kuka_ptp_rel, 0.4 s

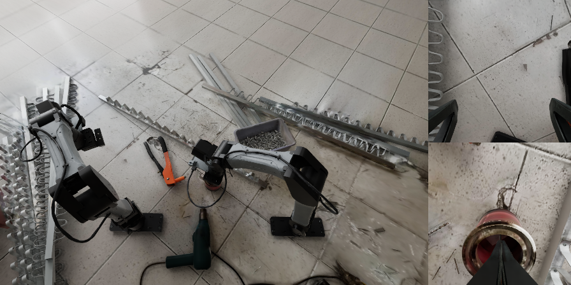R joints 61 105 75 -50 -2 -8, 173 20 67, 6 17 -98, 94 -34 0, 0. L joints 39 81 78 -74 3 13, 226 480 192, 22 10 -97, 43 -90 0, 97. Camera -154 0 911, 50 2 -87, 3 -100 0

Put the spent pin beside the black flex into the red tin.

R: PTP_REL {A1 0.07, A2 0.24, A3 0.32, A4 -0.29, A5 0.60, A6 -0.10}
R: GRIP(0.0)
L: PTP_REL {A1 0.27, A2 0.00, A3 -0.01, A4 0.01, A5 0.01, A6 0.18}
L: GRIP(98.2)
